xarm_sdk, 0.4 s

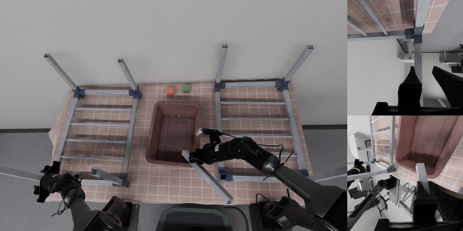R 180 -8 176, 1 63 -77, 12 -77 -63, 20. L 111 583 171, 16 85 -51, -98 18 0, 49. Camera 5 -2 941, 42 9 -90, 0 -100 -9
right.set_servo_cartesian([179.8, -8.1, 175.5, -140.9, -5.1, 4.9])
right.set_gripper_position(168)
left.set_servo_cartesian([111.4, 583.1, 171.0, 179.5, 59.4, -101.0])
left.set_gripper_position(420)

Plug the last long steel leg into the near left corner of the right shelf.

right.set_servo_cartesian([169.2, -32.1, 178.3, -143.7, 8.0, -10.2])
right.set_gripper_position(1)
left.set_servo_cartesian([111.6, 582.8, 170.9, 179.6, 59.4, -100.9])
left.set_gripper_position(428)
